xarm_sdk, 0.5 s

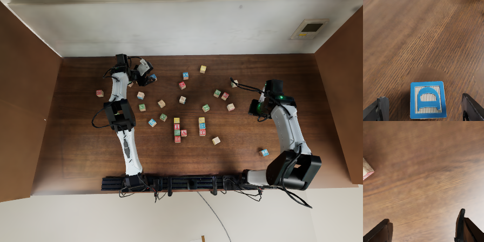R 331 -318 130, 22 -8 -97, -30 -95 1, 55. L 593 226 41, 38 -66 -65, -86 -51 0, 59. Camera 38 53 933, 30 0 -95, -1 -100 0
right.set_servo_cartesian([331.3, -317.7, 129.8, 179.6, -13.8, -17.5])
right.set_gripper_position(469)
left.set_servo_cartesian([593.3, 225.7, 40.6, 179.7, -49.3, -59.4])
left.set_gripper_position(507)

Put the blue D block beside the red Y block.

right.set_servo_cartesian([331.4, -317.6, 129.8, 179.6, -13.8, -17.4])
right.set_gripper_position(473)
left.set_servo_cartesian([593.9, 220.6, 26.0, 178.5, -48.1, -58.0])
left.set_gripper_position(512)
